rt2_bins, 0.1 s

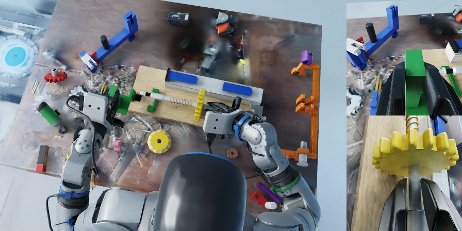R 296 -2 60, 46 69 -56, 78 -3 62, 15. L 265 240 125, 96 -8 -28, -9 -100 -1, 16. Camera -1 41 859, 31 6 -95, 19 -98 0

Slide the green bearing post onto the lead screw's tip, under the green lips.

0 128 128 128 128 128 128 255 129 127 127 128 128 130 253
